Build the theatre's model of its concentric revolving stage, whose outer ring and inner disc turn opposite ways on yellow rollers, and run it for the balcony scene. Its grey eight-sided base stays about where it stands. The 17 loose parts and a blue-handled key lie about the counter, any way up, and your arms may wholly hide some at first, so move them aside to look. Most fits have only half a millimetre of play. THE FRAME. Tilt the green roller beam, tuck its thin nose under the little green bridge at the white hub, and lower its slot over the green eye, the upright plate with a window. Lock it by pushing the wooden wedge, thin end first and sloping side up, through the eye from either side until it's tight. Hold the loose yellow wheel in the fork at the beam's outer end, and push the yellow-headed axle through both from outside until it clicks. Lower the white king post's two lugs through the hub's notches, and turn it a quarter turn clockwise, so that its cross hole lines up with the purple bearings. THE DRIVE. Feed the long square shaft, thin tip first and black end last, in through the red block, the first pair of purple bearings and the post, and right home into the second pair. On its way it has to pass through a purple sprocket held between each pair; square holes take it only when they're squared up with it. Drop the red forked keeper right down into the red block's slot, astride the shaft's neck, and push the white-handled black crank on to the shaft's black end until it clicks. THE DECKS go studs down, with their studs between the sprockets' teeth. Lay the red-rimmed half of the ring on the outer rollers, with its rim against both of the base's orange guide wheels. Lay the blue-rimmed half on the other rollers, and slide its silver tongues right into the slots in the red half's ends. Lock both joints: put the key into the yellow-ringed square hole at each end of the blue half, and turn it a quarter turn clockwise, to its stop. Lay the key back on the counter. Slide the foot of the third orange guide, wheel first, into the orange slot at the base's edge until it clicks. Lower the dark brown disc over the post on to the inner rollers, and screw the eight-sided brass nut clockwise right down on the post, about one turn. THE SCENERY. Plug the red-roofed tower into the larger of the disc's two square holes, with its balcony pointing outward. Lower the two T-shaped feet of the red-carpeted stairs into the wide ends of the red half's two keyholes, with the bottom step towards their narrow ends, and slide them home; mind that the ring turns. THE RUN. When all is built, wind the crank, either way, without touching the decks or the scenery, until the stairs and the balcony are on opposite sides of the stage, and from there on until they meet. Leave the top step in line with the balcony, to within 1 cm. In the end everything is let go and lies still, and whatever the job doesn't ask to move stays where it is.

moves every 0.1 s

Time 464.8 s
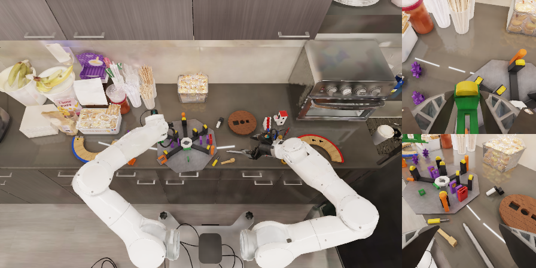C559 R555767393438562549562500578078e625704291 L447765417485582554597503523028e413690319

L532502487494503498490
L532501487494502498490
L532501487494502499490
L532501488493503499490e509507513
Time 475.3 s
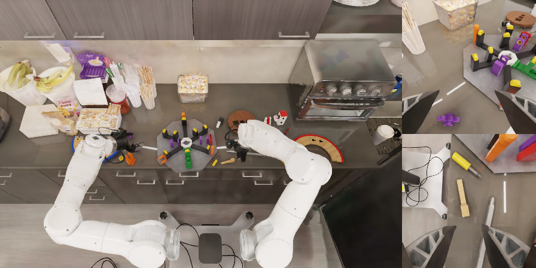C559 R545790389488599508492491599033e585683325 L422771404551565556574500433077e389713289

R496507500497492493500 L470493487502509498500
R497504500498496496500 L480496493502504500500
R497503500498497497500 L485497493501503500500
R499504500498496496500 L487495491501505499500
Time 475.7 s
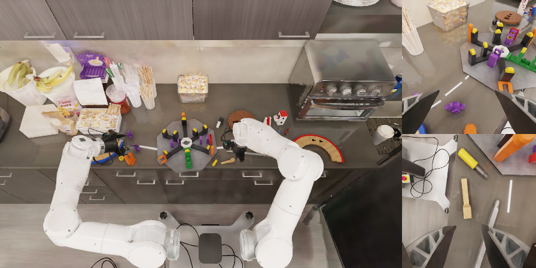C559 R545792389494600504485495599033e580684328 L414769400557564552568500426077e388714288

R498504500498496496500 L484496492502504499500
R498503501498497497500 L487498493501504499500
R498502501499497498500 L490498495501503500500
R498502500 L493499496
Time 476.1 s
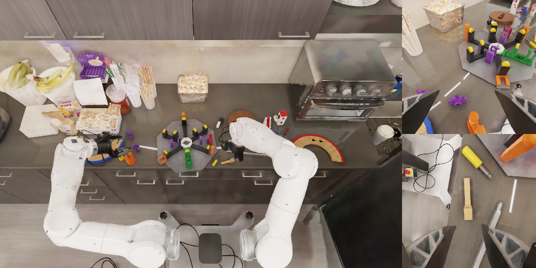C559 R544794389498600502481498598033e577684330 L410768397560563550564501423077e388714288

R499501500499498499500 L494499496501502499500
R499502500 L494499496
R499502501500498498500 L493499497500501500500
R499501501 L494498497501502500500
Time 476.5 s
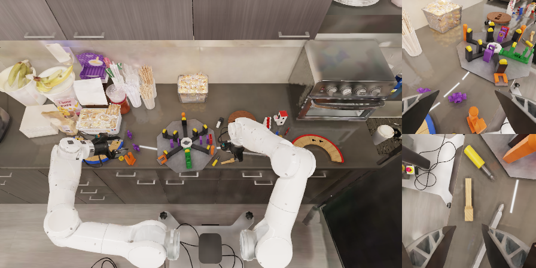C559 R544794389500600501478499598033e576685330 L408767396562562549561501421077e388715288

R499501500499499499500 L496499498
R499500500
hold
hold
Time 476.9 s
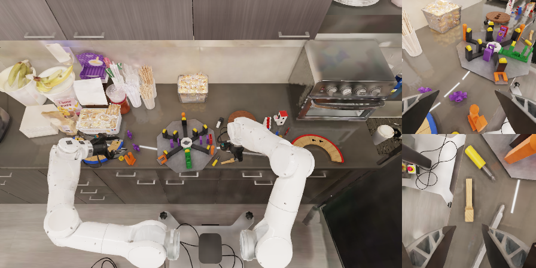C559 R544794389500600500478500597033e575685331 L407767395562561549561501421077e388715288

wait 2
R499510501
R499519501
R500519499500499499500
R501515499
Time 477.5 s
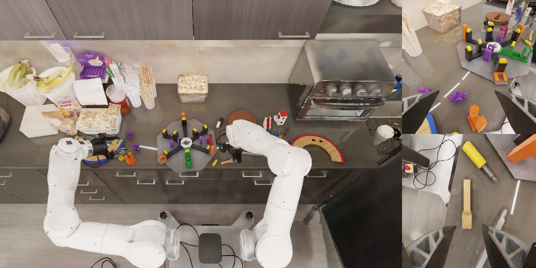C559 R543800389500600501477499597033e574688333 L407767395562561549561501421077e388715288

R501513499
R501512498
R501509499
R502507500
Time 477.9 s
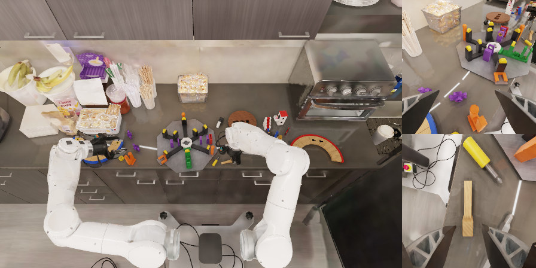C559 R543804389500600500477500597033e573690334 L407767395562561549561501421077e388715288

R502507500
R502507500
R501508500
R501506500
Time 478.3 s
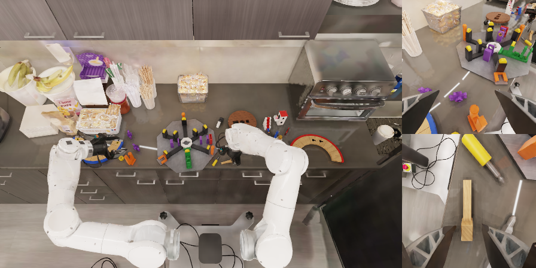C559 R543807389500600500477500597033e573691335 L407767395562561549561501421077e388715288

R502503499
R502501500
R502501500
hold
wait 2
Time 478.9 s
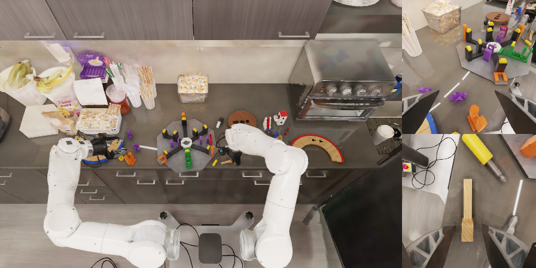C559 R543807389501600500477500597033e573692335 L407767395562561549561501421077e388715288

hold
R500500500500500500467
R500500500500500500467
R500500500500500500483
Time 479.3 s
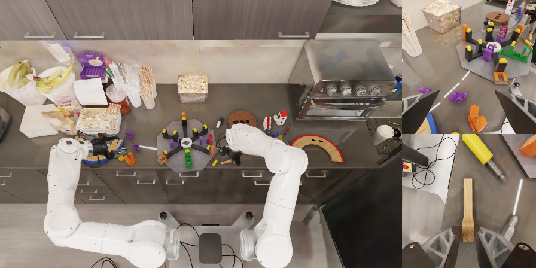C559 R543807389501600500477500597013e573691335 L407767395562561549561501421077e388715288

R500500500500500500488
R500500500500500500488
R500500500500500500488
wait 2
R500486499
R500472499
R494471495
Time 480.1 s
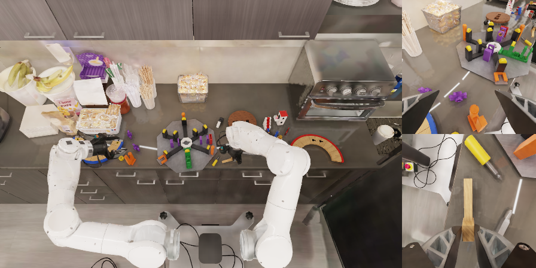C559 R543801389501600500477500597013e573688333 L407767395562561549561501421077e388715288

R488478487
R481490478500501501490
R476499474500502501490
R477503474
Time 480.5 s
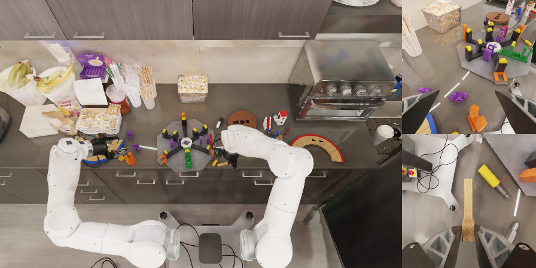C559 R536798380501600500479500598013e573684330 L407767395562561549561501421077e388715288

R473503480500501500490
R468504484500502500490
R469505486499501500490
R470506496499501500490
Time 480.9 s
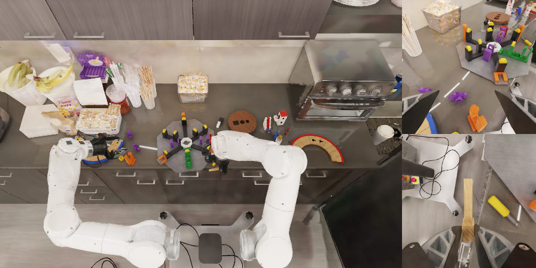C559 R525800375501600500482500598013e568684332 L407767395562561549561501421077e388715288

R467505506500502501490
R469504509
R472504515500501500490
R474504521500502500490
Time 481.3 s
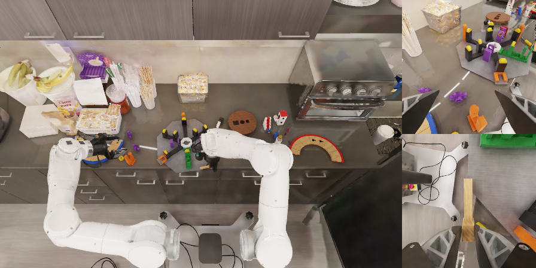C559 R513802380501600500485500599013e559689335 L407767395562561549561501421077e388715288

R476504521
R486502511
R490501510500501500490
R490501513
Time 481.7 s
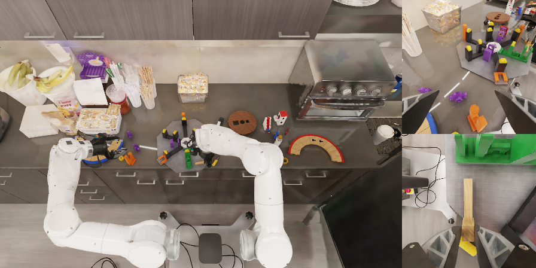C559 R508802386500600500487500599013e553693338 L407767395562561549561501421077e388715288

R490502513
R492502510
R494501508
R495501506
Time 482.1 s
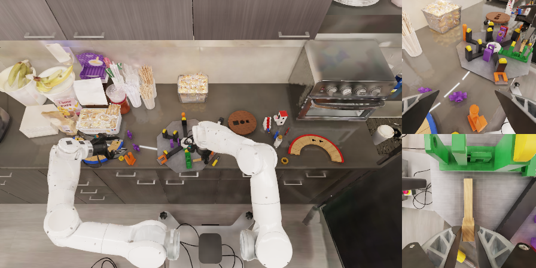C559 R505803390500600500487500599013e550697339 L407767395562561549561501421077e388715288

R496501506500501500490
R496501505
R496500505
R496500505
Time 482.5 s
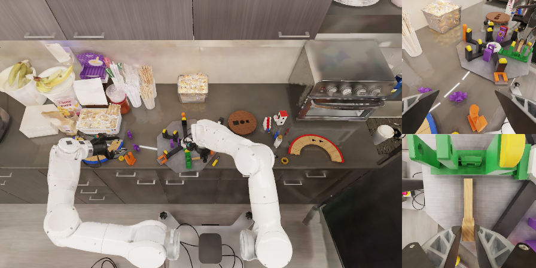C559 R504803392500600500488500599013e548699340 L407767395562561549561501421077e388715288

R497500503
hold
hold
hold
R497500499
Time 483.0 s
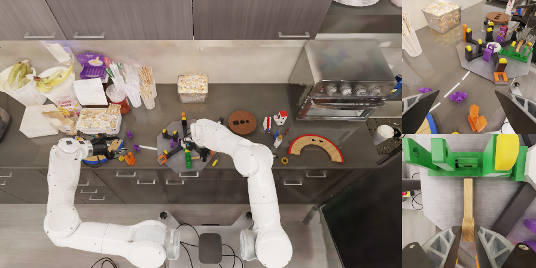C559 R503803393501600500488500599013e547699340 L407767395562561549561501421077e388715288

R495500499500501499490
R494500498
R493500498
R492499498
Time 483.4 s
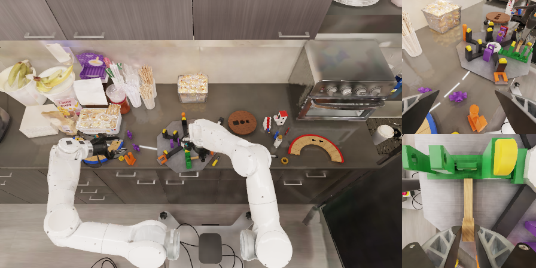C559 R502803393502600500489500599013e545700340 L407767395562561549561501421077e388715288

R500500500
R500500500
hold
hold
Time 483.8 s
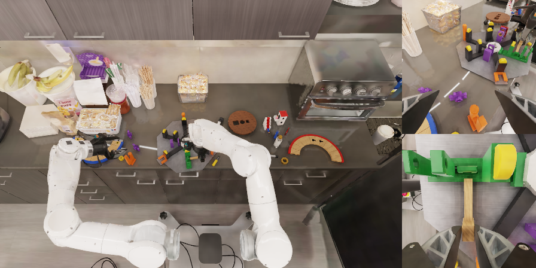C559 R501803393501600500489500599013e545700340 L407767395562561549561501421077e388715288

R498500499500501499490
R496500499
R495500498
R496500499
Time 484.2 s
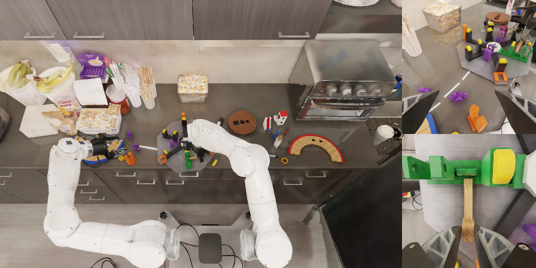C559 R500803393503600500490500599013e544700340 L407767395562561549561501421077e388715288

R496500499
R495500498
R494500498
R492500498
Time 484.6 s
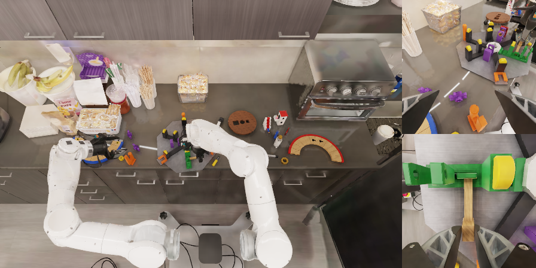C559 R499803392503600500490500600013e543700340 L407767395562561549561501421077e388715288

R491500498
R500500500500500500490
R500500500
hold
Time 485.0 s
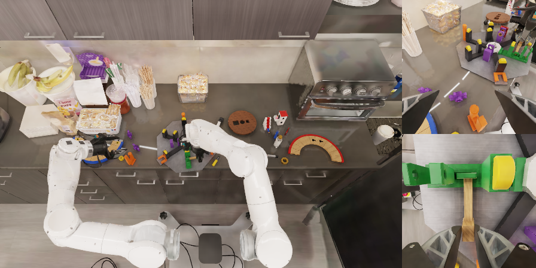C559 R499803392504600500490500600013e543701339 L407767395562561549561501421077e388715288

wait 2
R499500498
R498500497500499502490
R498500497
R498500497
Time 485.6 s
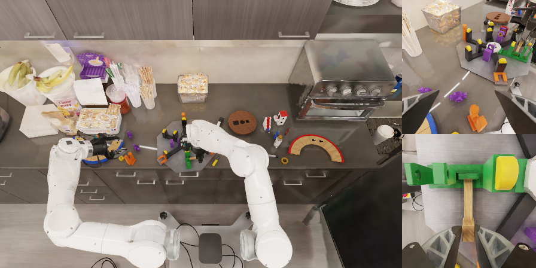C559 R499803392502600500490500599013e544700340 L407767395562561549561501421077e388715288

R498499500
R498499502
R498500502
hold
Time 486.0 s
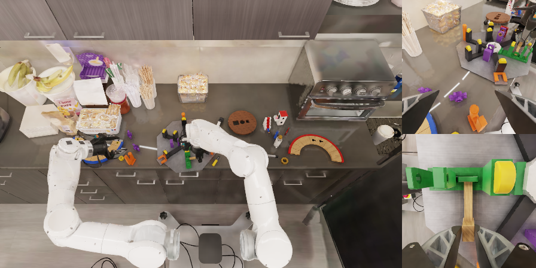C559 R498803392501600500489500599013e543700340 L407767395562561549561501421077e388715288

R501500501
R501500500
hold
hold
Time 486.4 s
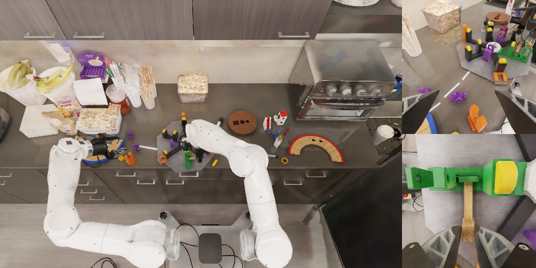C559 R498803392502600500489500599013e543701340 L407767395562561549561501421077e388715288

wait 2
R498500500
R496500499
R493500499
R492501499
R494501499
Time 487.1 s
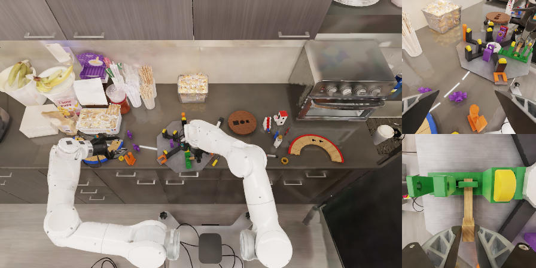C559 R497803392502600500489500599013e542701339 L407767395562561549561501421077e388715288

R497500500
hold
hold
R496500499500500500508
R493501499
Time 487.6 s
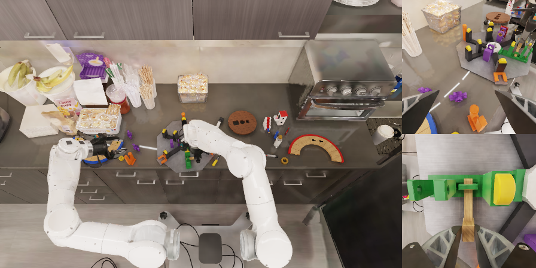C559 R496803392502600500489500599014e541701339 L407767395562561549561501421077e388715288

R492501499
R493500499
R494500499
R494500499
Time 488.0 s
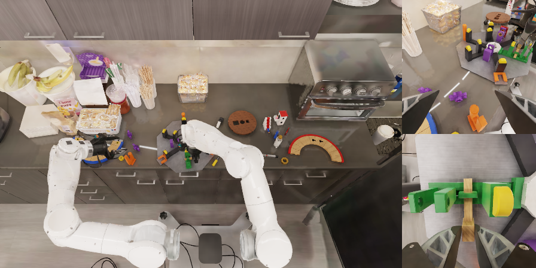C559 R494803392502600500489500599014e540702339 L407767395562561549561501421077e388715288

R495499499e503504502
R496499499e505503503
R497498499
R497498499
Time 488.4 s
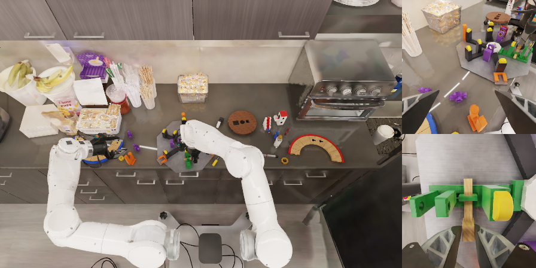C559 R493803392503600500489500599014e540703340 L407767395562561549561501421077e388715288

R497498499
R497498499
R496499499
R496500499
R496501499
R496502499
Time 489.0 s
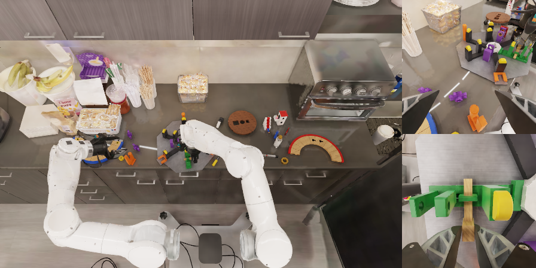C559 R493803392503600500490500599014e540703340 L407767395562561549561501421077e388715288

R495502499
R495501499
R496500499
R496499499e504503502
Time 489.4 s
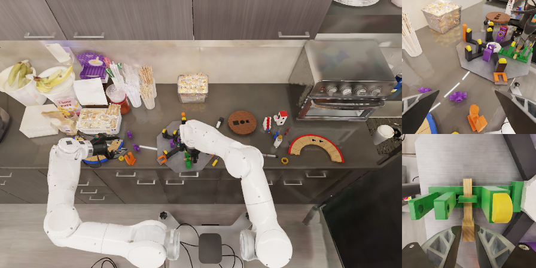C559 R493803392503600500490500599014e540704340 L407767395562561549561501421077e388715288

R495498499e504503502
R495498499
R495499499
R495500499
R495500499
R495499499
R496499499
R496499499
R495499499
R495500499
R496500499
R496499499
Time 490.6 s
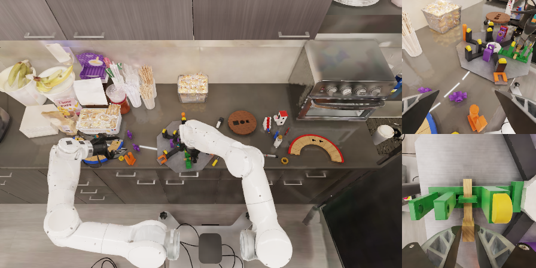C559 R492803392503600500490500599014e541705341 L407767395562561549561501421077e388715288

R495499499500499501514
R496499499500499501510
R500501500
hold
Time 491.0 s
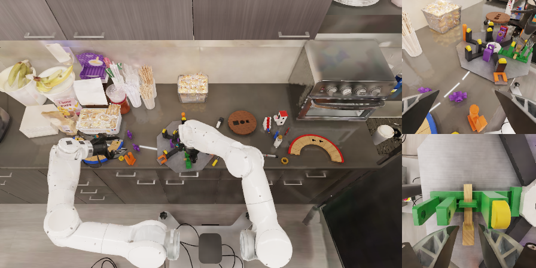C559 R491803391502600500489500599024e541704340 L407767395562561549561501421077e388716287

hold
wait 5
R500488500 L490508492504497498467
R500475500 L481515484508493495467
R499474501 L484517484506493495480
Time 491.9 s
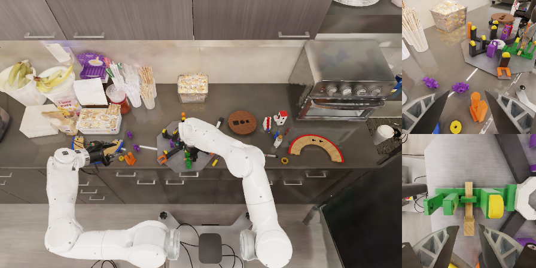C559 R491797391502600500489500599024e541701339 L401772391561557556566503425047e387730279

R502477500501503500500 L489512491509492495500
R506476498501505500500 L484515492512489496500
R513482499502510500500 L484527490509487495500
R519492498503514499500 L486524493508486496500
